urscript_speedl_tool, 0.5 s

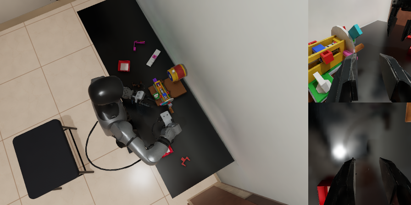R 76 1159 193, -15 95 28, 89 1 45, 31. L -8 1131 318, 93 13 -35, -35 0 -94, 29. Camera 1257, 0 96 28, 100 0 0

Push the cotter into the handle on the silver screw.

speedl(in_tool([-0.045, -0.039, 0.006, -0.01, -0.26, 0.01]), a=5) # right
rq_move(155) # right
speedl(in_tool([0.000, 0.000, 0.000, 0.00, 0.00, 0.00]), a=5) # left
rq_move(164) # left
